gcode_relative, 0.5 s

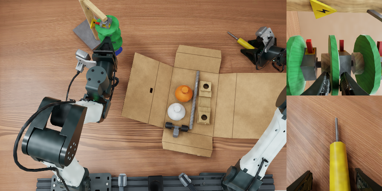R 508 -372 14, 58 64 -51, 73 -69 -4, 50. L 456 152 171, 100 -7 -2, 2 0 100, 9. Camera 20 2 890, 32 4 -95, -1 -100 -5

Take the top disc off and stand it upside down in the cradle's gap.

T1 G91 G1 X-4.6 Y35.4 Z38.7 A1.5 B-0.1 C3.6 S50.5
T2 G91 G1 X0.0 Y0.0 Z0.0 A0.0 B0.0 C0.0 S0.0
